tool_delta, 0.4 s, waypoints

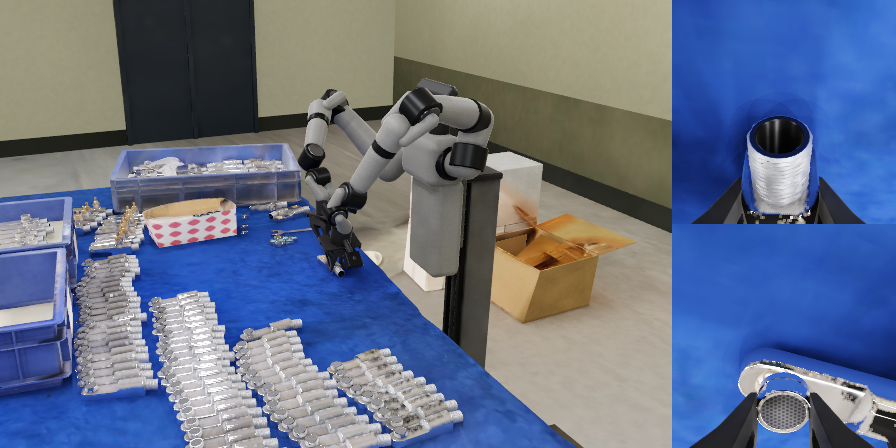R -26 726 1824, 2 100 -7, 69 -7 -72, 22. L 0 757 1735, -13 96 26, -92 -1 -40, 28. Camera 780, 0 34 94, 100 0 0

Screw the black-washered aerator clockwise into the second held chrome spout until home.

R489499499498500500489 L500500500500500500487
